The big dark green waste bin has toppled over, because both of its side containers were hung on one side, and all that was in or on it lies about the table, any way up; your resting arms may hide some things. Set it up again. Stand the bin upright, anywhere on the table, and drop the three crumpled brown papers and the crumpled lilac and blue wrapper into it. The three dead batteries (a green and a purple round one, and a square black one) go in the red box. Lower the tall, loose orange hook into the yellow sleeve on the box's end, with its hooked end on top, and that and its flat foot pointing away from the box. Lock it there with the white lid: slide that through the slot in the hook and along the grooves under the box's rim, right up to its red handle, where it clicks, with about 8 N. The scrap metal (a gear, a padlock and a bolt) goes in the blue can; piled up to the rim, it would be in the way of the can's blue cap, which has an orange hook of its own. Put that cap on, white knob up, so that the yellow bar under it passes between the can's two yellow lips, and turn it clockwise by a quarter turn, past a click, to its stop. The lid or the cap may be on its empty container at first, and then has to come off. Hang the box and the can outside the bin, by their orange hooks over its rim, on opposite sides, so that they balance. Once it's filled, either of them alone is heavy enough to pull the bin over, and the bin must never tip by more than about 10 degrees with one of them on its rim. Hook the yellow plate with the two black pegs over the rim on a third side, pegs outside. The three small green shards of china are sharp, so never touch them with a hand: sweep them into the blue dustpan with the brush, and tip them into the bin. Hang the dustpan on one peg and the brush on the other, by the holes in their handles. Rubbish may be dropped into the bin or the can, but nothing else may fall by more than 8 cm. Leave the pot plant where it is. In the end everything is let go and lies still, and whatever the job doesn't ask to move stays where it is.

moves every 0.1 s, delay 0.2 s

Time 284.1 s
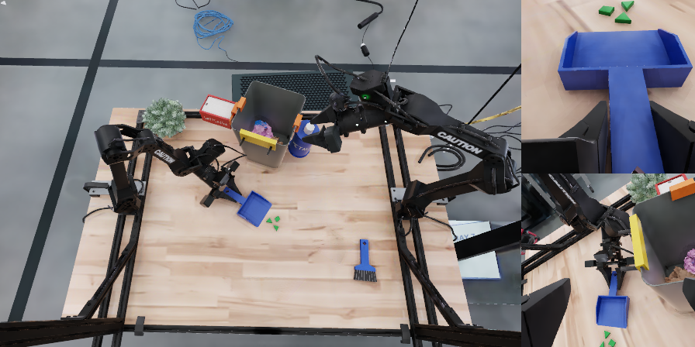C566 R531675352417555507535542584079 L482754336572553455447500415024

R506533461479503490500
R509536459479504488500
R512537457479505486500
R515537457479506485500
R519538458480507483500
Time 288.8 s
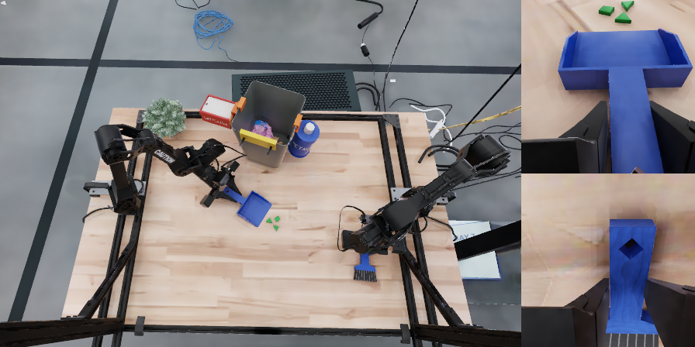C566 R584756289497596473600501491024 L482754336572553455447500415024

R500500501500500500478
R501478501
R501456500
R501445501
R503446502
R501445500
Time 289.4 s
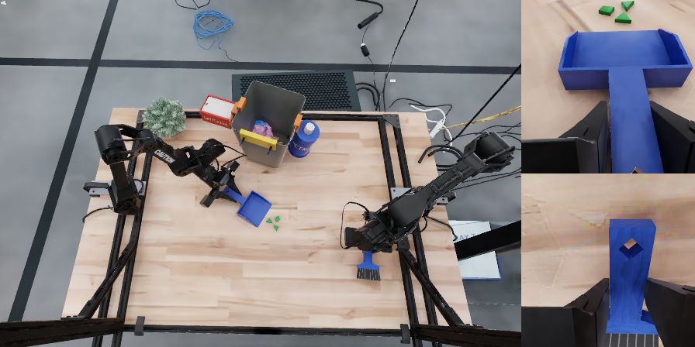C566 R585745289497596473600501491024 L482754336572553455447500415024

R501445501
R501445501
R501445501
R501468501
R500490500
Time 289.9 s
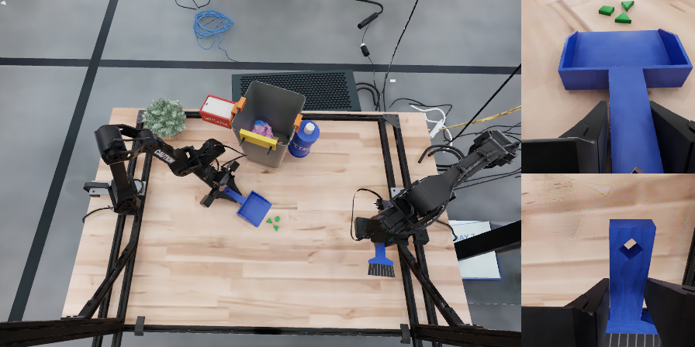C566 R584718289497596473600501491024 L482754336572553455447500415024

hold
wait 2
R498500500
R494503500501498503490
R486505499503495507490
R479509499504492510490
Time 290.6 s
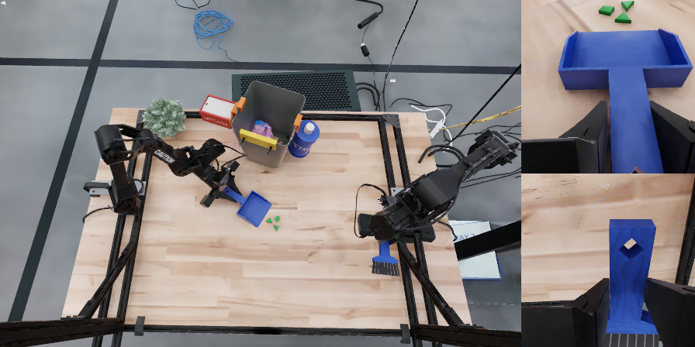C566 R584713289496596473600501491024 L482754336572553455447500415024

R472511498506490513490
R467513499508489515490
R462514499509487517490
R459515500511486519490
R456515501514486520490
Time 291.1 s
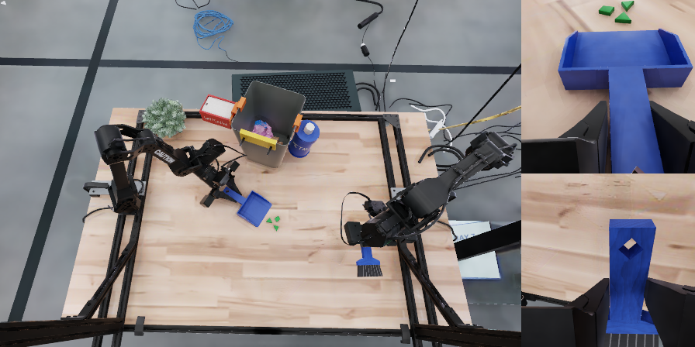C566 R571718288481596481597521508024 L482754336572553455447500415024

R455514501516486521490
R455512502517486521490
R456511504519486521490
R458509506521487520490
R461508508523489519490
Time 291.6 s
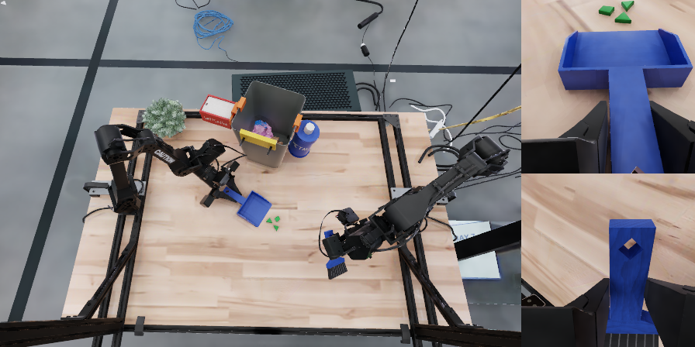C566 R550726289452587496579546541024 L482754336572553455447500415024

R464506510524491518490
R469504512524493517490
R474502513524495515490
R478501514524497514490
R483501515524499512490
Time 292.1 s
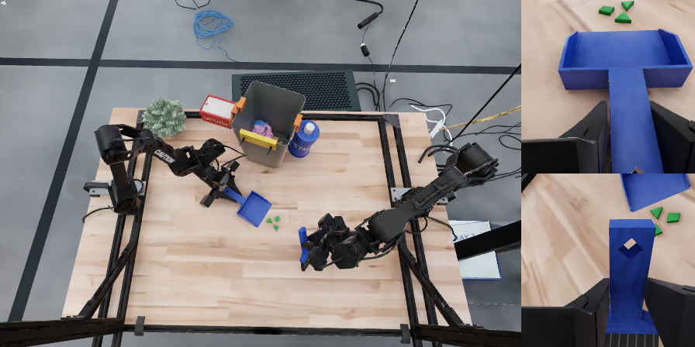C566 R532729294427566516554543572024 L482754336572553455447500415024

R488499515523501510490
R491498516522503508490
R495498515520503506490
R498498514518503505490
R501499513515504504490
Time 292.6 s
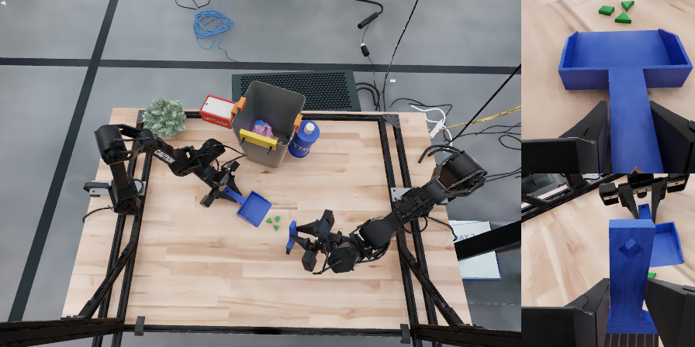C566 R524729301417542536547519586024 L482754336572553455447500415024

R502499512512504503490
R502499510510504502490
R502499507508503501490
R501499504505502500490
hold
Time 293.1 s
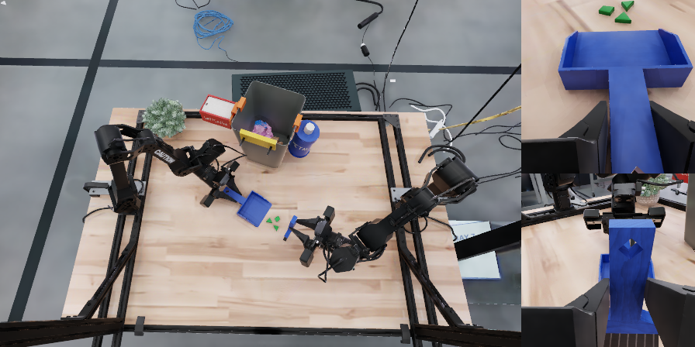C566 R525729307417527549551502586024 L482754336572553455447500415024

hold
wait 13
R496507502
R490519506
R489522507
R494512504
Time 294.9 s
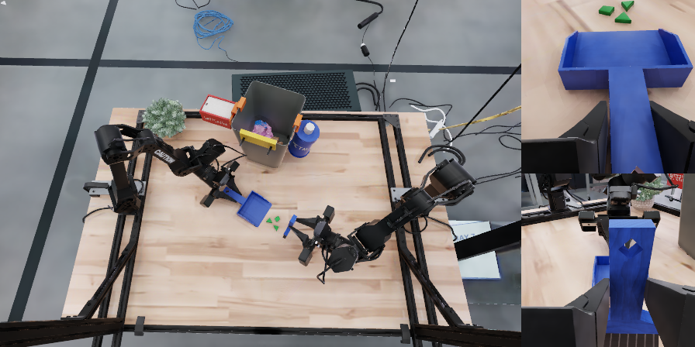C566 R524730308418526551553500585024 L482754336572553455447500415024

R499503501
hold
hold
hold
R500502500
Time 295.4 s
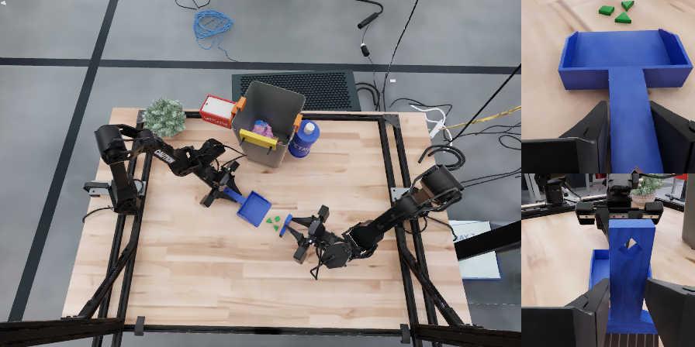C566 R522735310418526551553499585024 L482754336572553455447500415024

R500504500
R500505499
R500504500
R500504500
R500505500
R500504500
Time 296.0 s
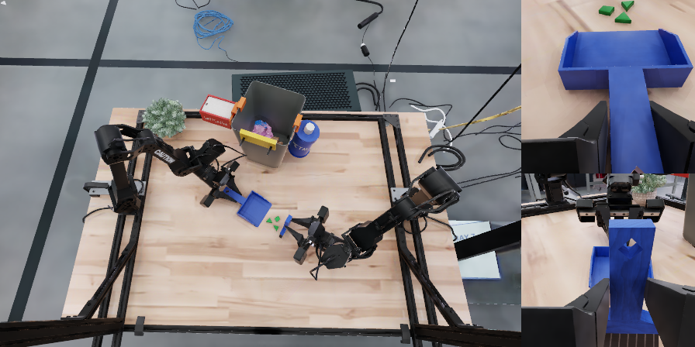C566 R522736310418526551552499585024 L482754336572553455447500415024

R500505500
R500503500
R500500500
R500500500
hold
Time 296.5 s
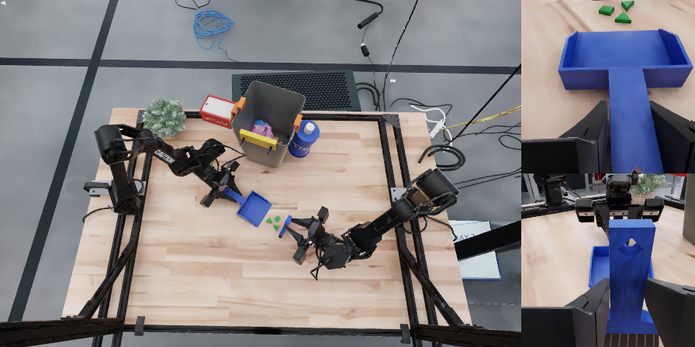C566 R522737310418525551553500585024 L482754336572553455447500415024

hold
hold
R495500503
R490499506
R487498509
R488497508
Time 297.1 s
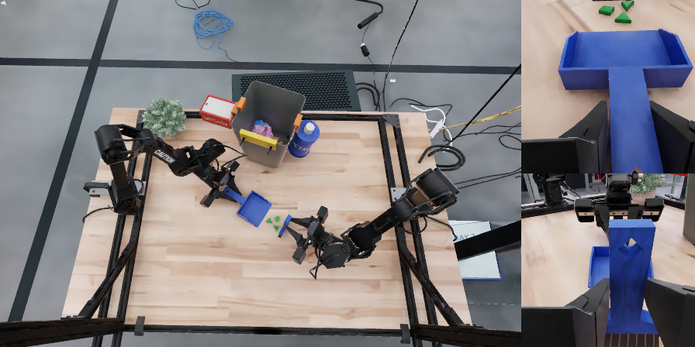C566 R521737311418526551553500585024 L482754336572553455447500415024

R488498507
R487498507
R487499508
R487499508
R487499508
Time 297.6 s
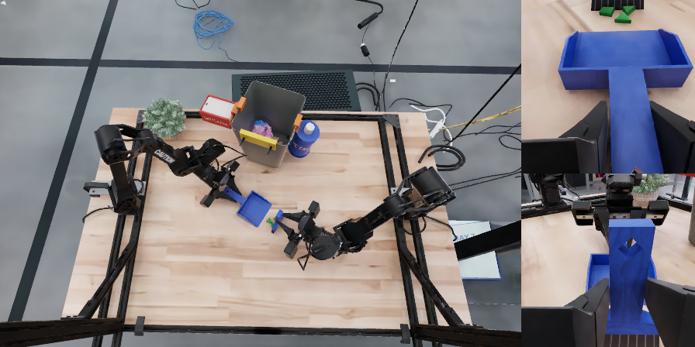C566 R515737314418527551553500585024 L482754336572553455447500415024

R487498508
R487498508500500501490
R487498507
R487498507
R487497508
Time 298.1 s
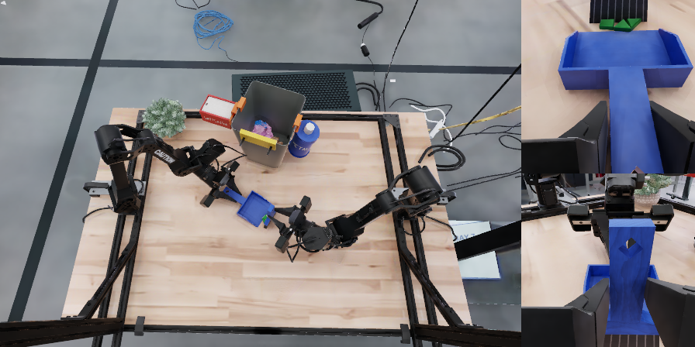C566 R508737318418527551553500585024 L482754336572553455447500415024

R487497508
R487497508
R487497508
R487497508501500501490
R488496507
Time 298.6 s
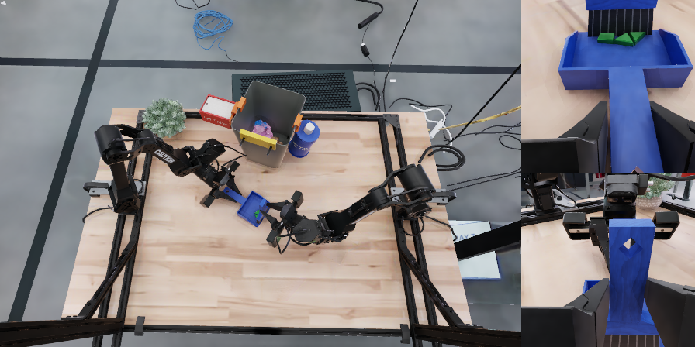C566 R502736323418527551553500585024 L482754336572553455447500415024

R491497505
R503490498
R514485492
R515487491
R511492494
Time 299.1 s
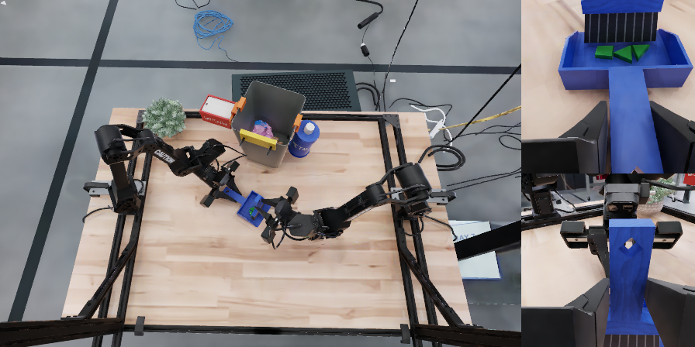C566 R500734324418526551552499585024 L482754336572553455447500415024

R508495496
R507495496
R506496496
R506496496
R505497498
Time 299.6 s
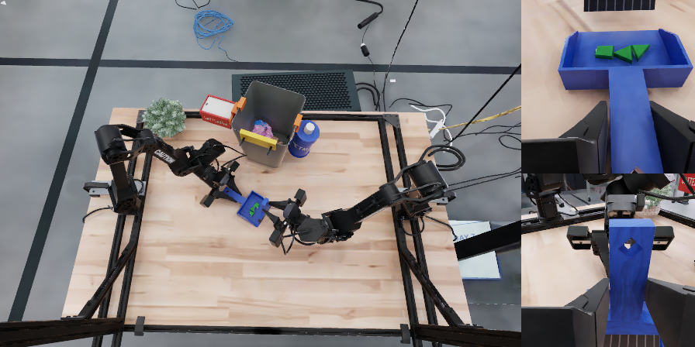C566 R505730321418526551552499585024 L482754336572553455447500415024

R504497498
R504497497
R504497498
R504497498
R504497498
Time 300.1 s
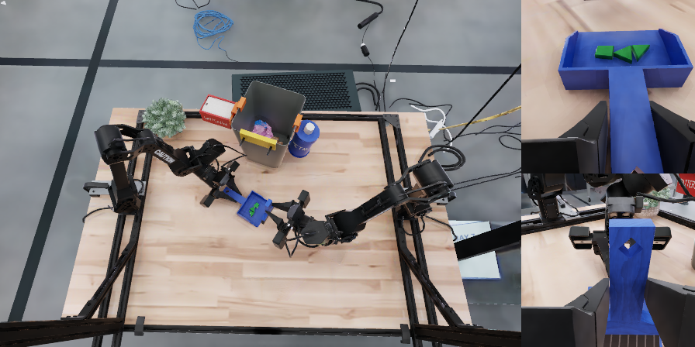C566 R507729319418526551552499585024 L482754336572553455447500415024

R504497498
R504497497
R504497498
R503497498
R503497498499500500490
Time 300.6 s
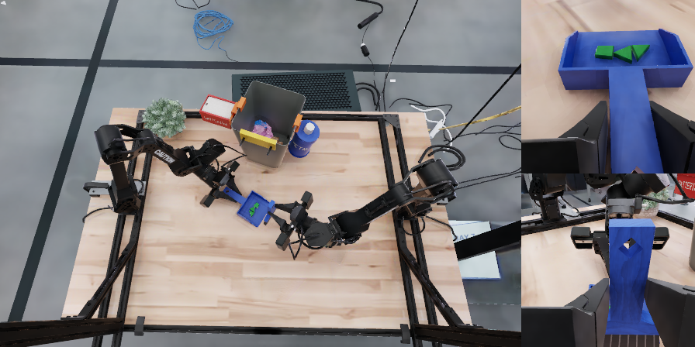C566 R509728318418525551552499585024 L482754336572553455447500415024

R504497498
R504498498
R502498498
hold
hold
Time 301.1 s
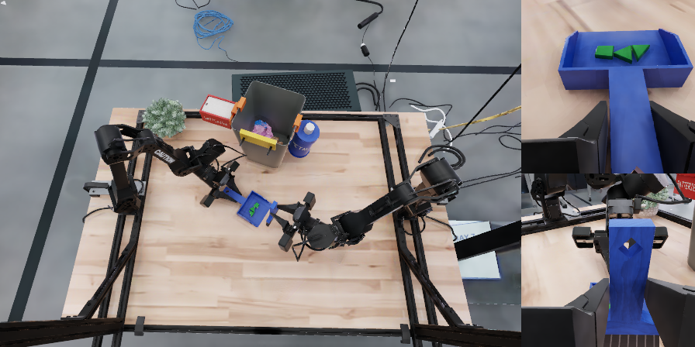C566 R511727317418526550552500585024 L482754336572553455447500415024

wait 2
R501489497497494504490 L499485499499497497490
R502478492495487507490 L497469497497494494490
R502473490494484509490 L495457496495490492490
R503473490494484509490 L493452497494487491490
R503482493496489506490 L494465499497490494490
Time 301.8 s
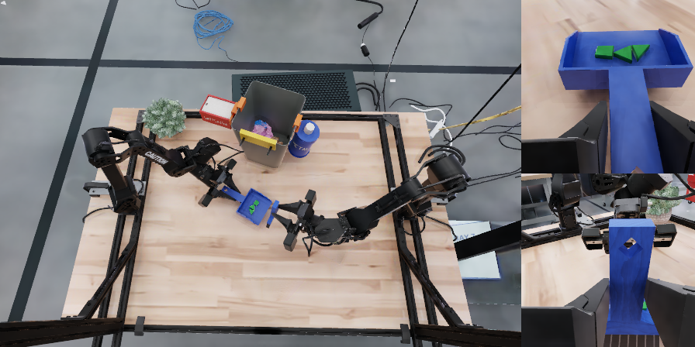C566 R511721315411523540543507590024 L482746335577549458452501412024

R501489495498493504490 L497478500499494498490
R501494497499495502490 L498485500500496500490
R501493497498495502490 L498485501500496500490
R501492497498495502490 L498485501500496500490
R501492497498495503490 L497485501500496500490
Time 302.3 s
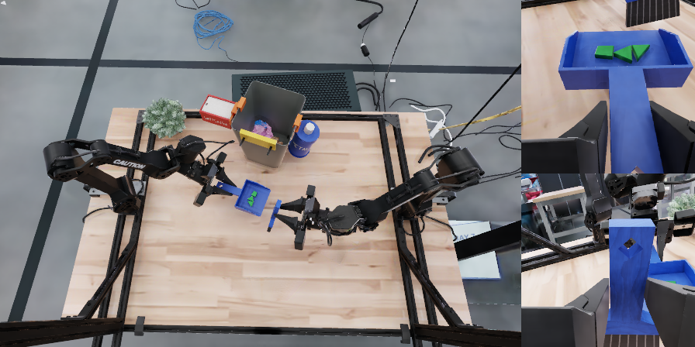C566 R512714313405517524527516595024 L480732335585542468464500407024

R501493497499495503490 L497484501499496500490
R501495498499497502490 L499488501499497500490
R500494497499497502490 L499488500500497499490
R501494497499496502490 L498487501500496500490
R501494497498495502490 L498485501500496500490
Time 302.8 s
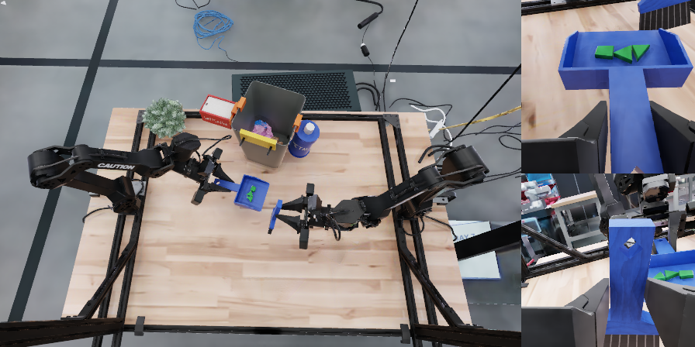C566 R512711311402514517520520596024 L479726335586542473470500405024

R501492496498495502490 L498484501500496500490
R501493497498496502490 L498484501500496500490
R501493498498496502490 L498484501500496500490
R501493497498495502490 L497485501500496500490
R501494497499496502490 L498488500500497499490
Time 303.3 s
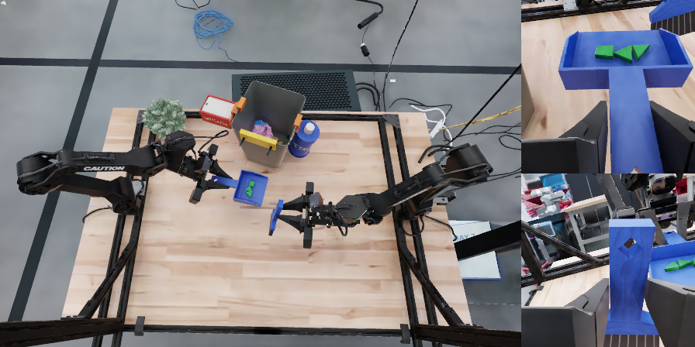C566 R512707310401511510512524596024 L478719336588543479476501403024

R501495498499497502490 L498489501500497500490
R501493497499496503490 L498486501499496500490
R501493498498496503490 L498483501500496500490
R501494497498495502490 L498484500500496500490
R501493497498495502490 L498484501500496500490
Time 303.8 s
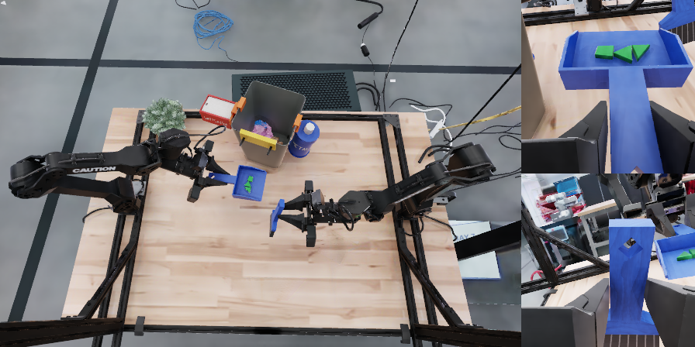C566 R513704309400507503505526596024 L477712336589543484483500402024

R502492497499495503490 L497485501499496500490
R501493497499495502490 L497484501500496500490
R501495498499497502490 L498488500500497499490
R501494498498497502490 L499489501500497500490
R501493497498496502490 L499487503499496500490
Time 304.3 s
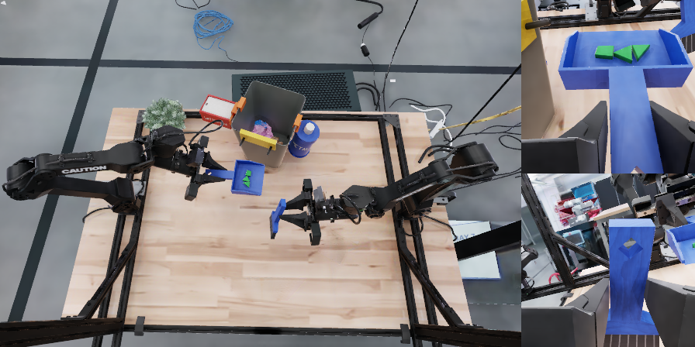C566 R513701307400503494496529596024 L476705337589544490489501401024

R501493497498495502490 L499484503500495500490
R501492496498495503490 L498484503500494500490
R501493497499495503490 L498484503500495500490
R501493497499495503490 L498485503499495500490
R501492497498495502490 L499484503500495500490
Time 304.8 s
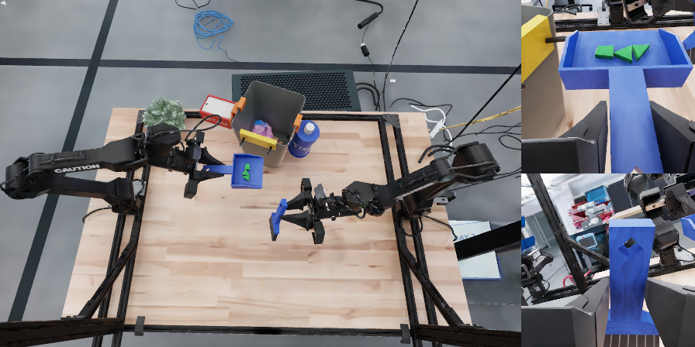C566 R513697306401499488488532594024 L475699338590544497496501400024

R501495497498497501490 L499490502500497500490
R502487495497493504490 L503485514499491501490
R504479492495487507490 L508477527498484502490
R503483494497490506490 L508481527499485502490
R501493497499496502490 L507493518500491501490
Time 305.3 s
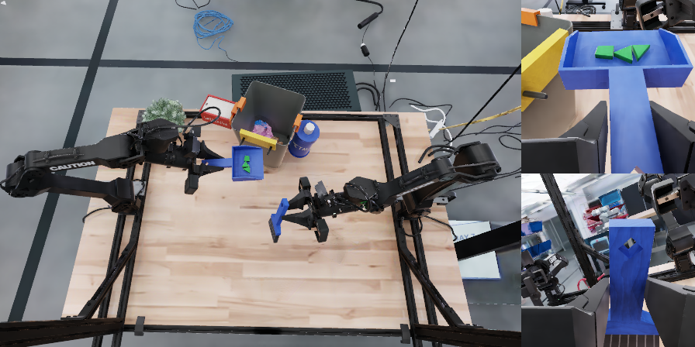C566 R514693304403493478477535591024 L476692341589545507507500400024

L506500513500495501490
L506498514499495500490
L506498514499494501490
L507498514499494501490
L505498512500495500490
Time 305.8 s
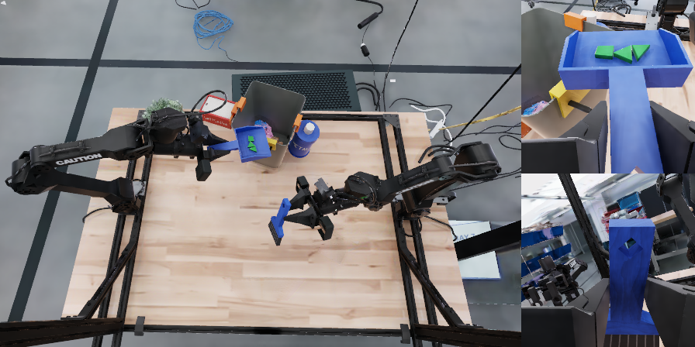C566 R514690303405489472470537588024 L480689351586548520523500403024

L505500511500496500490
L506499512500496501490
L507499514499495501490
L506499514499494501490
L506500514499494501490
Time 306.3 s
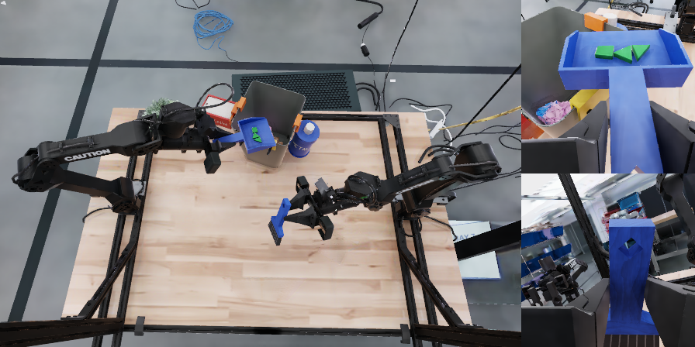C566 R514690303405489472470537588024 L483689357583549526531500405024

L506500514500495500490
L505501512500496500490
L505500512499496501490
L506499513499495501490
L506499514499494500490
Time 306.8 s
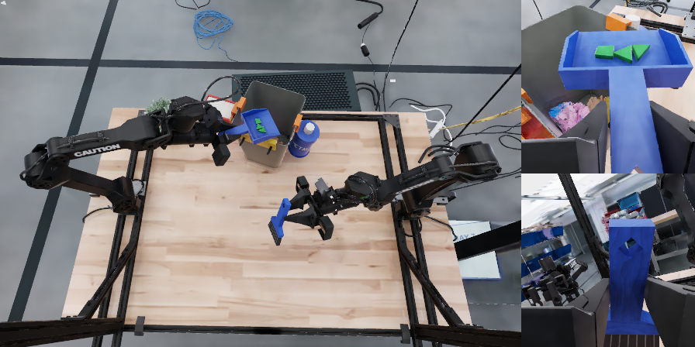C566 R514690303405489472470537588024 L486689363580551533539499408024

L506500514500494501490
L506499513500495501490
L506499512500496501490
L505500511499496500490
L503500507
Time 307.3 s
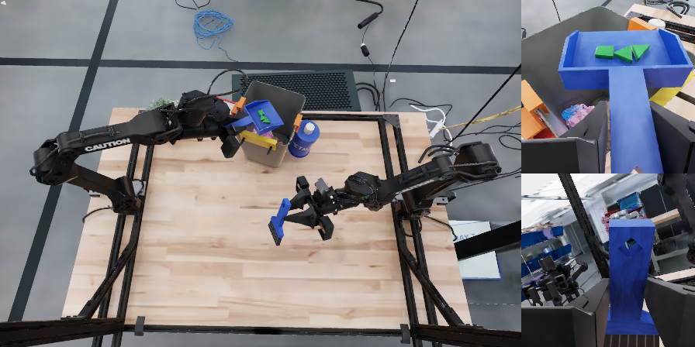C566 R514690303405489472470537588024 L489689370575553540547500412024

L503500507500497500490
L504499508500497501490
L504499508500497500490
L503499507500497500490
L503500507
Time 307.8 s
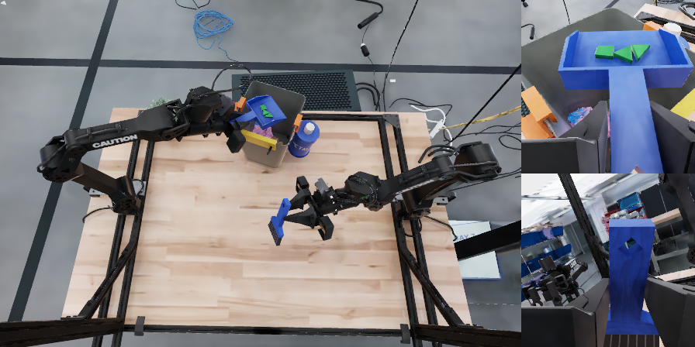C566 R514690303405489472470537588024 L491690374573554543551500414024

L502499506500498500490
L502500505499498500490
L502500505
L503499505500498500490
L502500505
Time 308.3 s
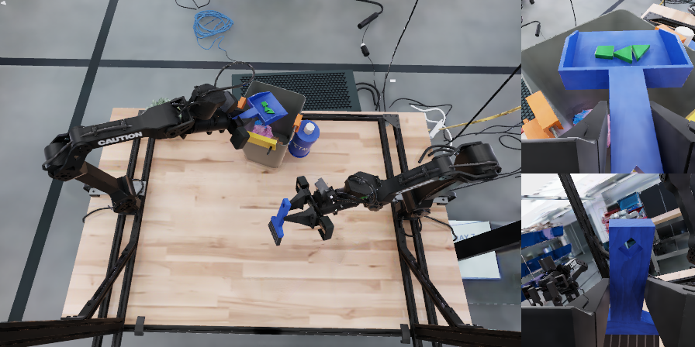C566 R514690303405489472470537588024 L492690376571554546554499416024

L502499505500498500490
L502499505
L503499504500498500490
L502500505
L502499505499498500490
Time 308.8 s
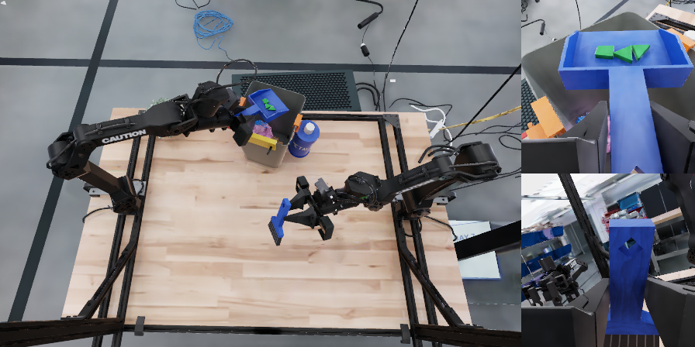C566 R514690303405489472470537588024 L493690379569555547557500418024

L502499504499498500490
L502499503
L501499502
hold
hold
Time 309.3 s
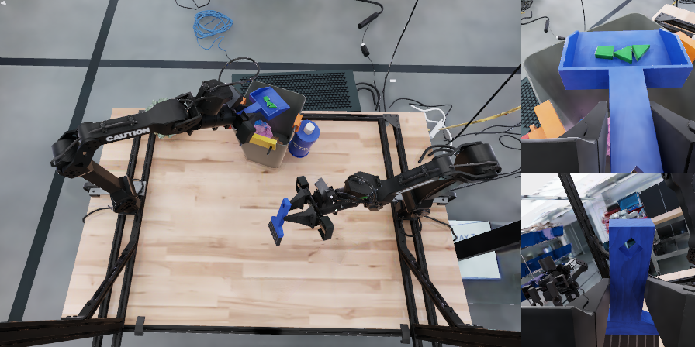C566 R514690303405489472470537588024 L494690381567555549559500419024

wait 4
L500499500509506507490
L500500501518513514490
L500500500523517517490
L500502500523517517490
L500501500522517517490
L500500500522517517490
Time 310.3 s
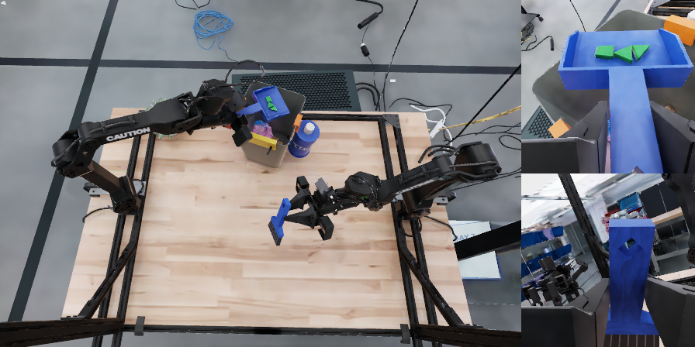C566 R514690303405489472470537588024 L494690381567555550541528413024

L500501500522517517490
L500502500522516517490
L500501500523517518490
L500501500523517518490
L500500500522517517490
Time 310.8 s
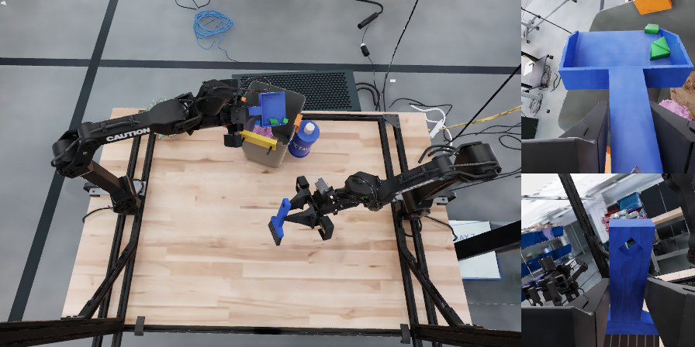C566 R514690303405489472470537588024 L494690381567555549502566425024

L500501500522516517490
L500501500522516517490
L500501500522517517490
L500501500522517517490
L500501499523517517490
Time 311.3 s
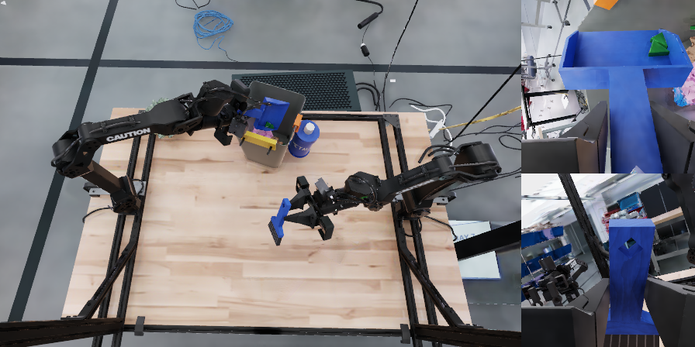C566 R514690303405489472470537588024 L495689381567555550461583460024

L500501500523517517490
L500501500522517518490
L500501500522517518490
L499500500522517517490
L499501500522517517490
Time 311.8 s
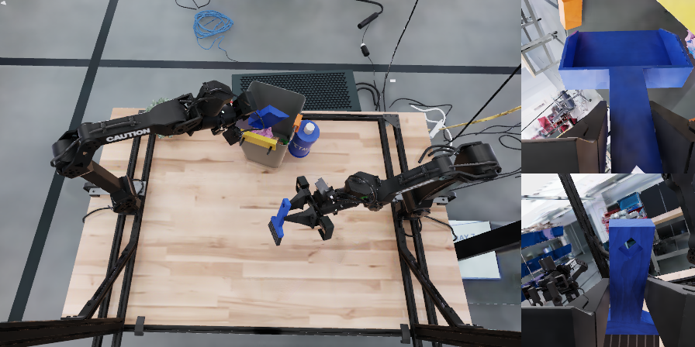C566 R514690303405489472470537588024 L495689381567555550433574508024

L500501500523517517490
L500501500513510510490
L500502500504503504490
hold
hold
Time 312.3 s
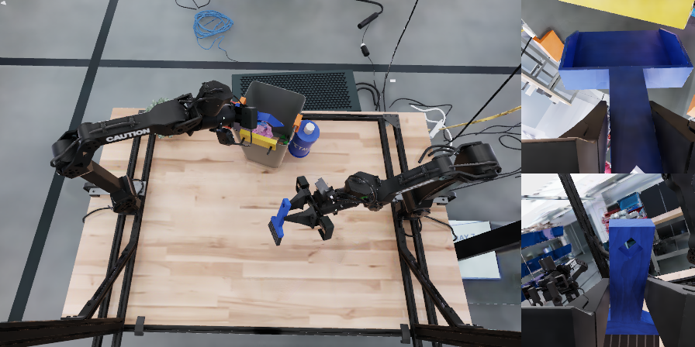C566 R514690303405489472470537588024 L495689381567555550426548546024

hold
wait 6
L496481492499500502490
L493461483499500503490
L492450478498500504490
L492451478498499504490
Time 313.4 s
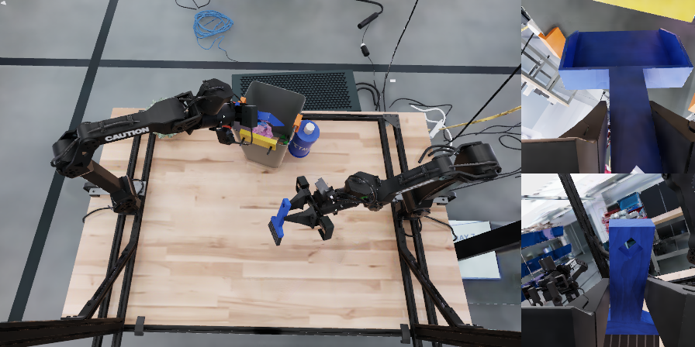C566 R514690303405489472470537588024 L494685379566557549425548545024

L489456475497499505490
L486460472497500505490
L482475469498500504490
L479491470498500504490
L481499473498500504490
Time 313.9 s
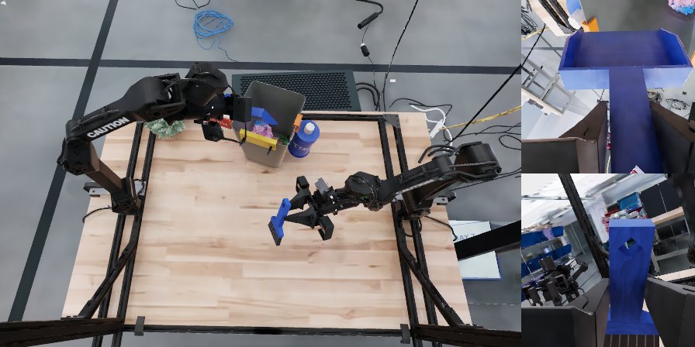C566 R514690303405489472470537588024 L489663367561564547421543543024

L482508476497499506490
L484518476497499507490
L486523479497499508490
L494527488496500509490
L501533497495500511490
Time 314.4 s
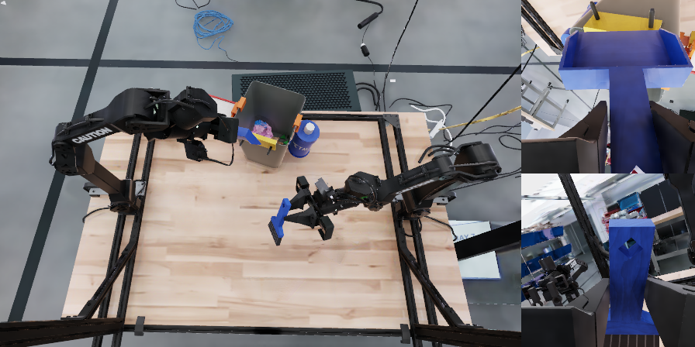C566 R514690303405489472470537588024 L480666353553572545416536542024

L504535500495500511490
L506534501495500511490
L506534503496500511490
L506532503496500511490
L504520502498500507490
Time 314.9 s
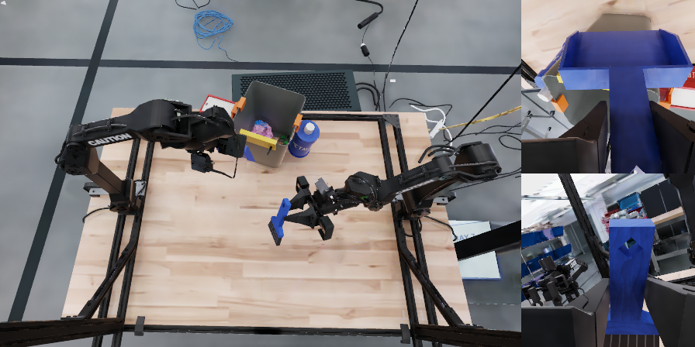C566 R514690303405489472470537588024 L480682352539583540411523538024

L503516502498500505490
L503516501498500505490
L503516501498499505490
L503513501498500504490
L502511501498500503490
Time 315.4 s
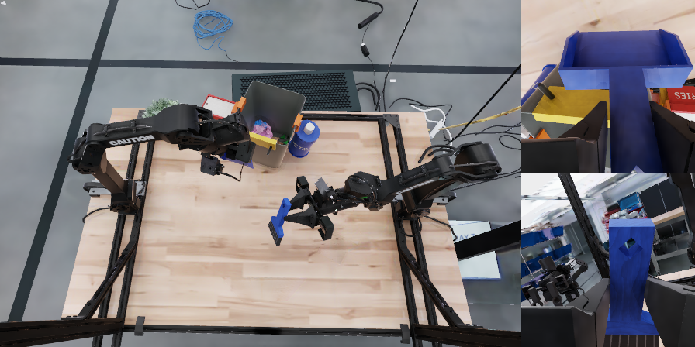C566 R514690303405489472470537588024 L482692353528589537408514537024

L501509501499500503490
L501507501
L501505500499500502490
L501504500
L501505500499500502490
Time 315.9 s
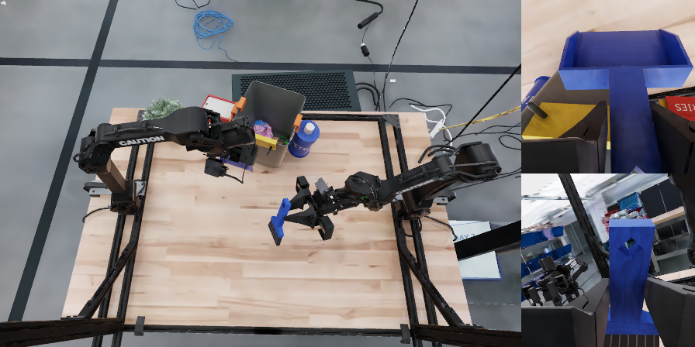C566 R514690303405489472470537588024 L482697354523591535407510537024

L501505501
L501504500
hold
hold
hold
